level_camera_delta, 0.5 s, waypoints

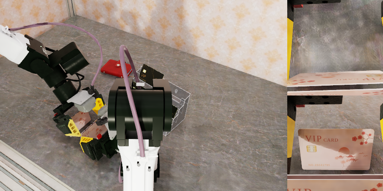R -132 610 519, -79 20 58, 59 0 81, 85. L -154 603 538, 54 75 -38, -59 2 -80, 84. Camera 652, 0 68 74, 100 0 0

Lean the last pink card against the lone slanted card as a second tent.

R500500500500500500508 L499501499499500501509
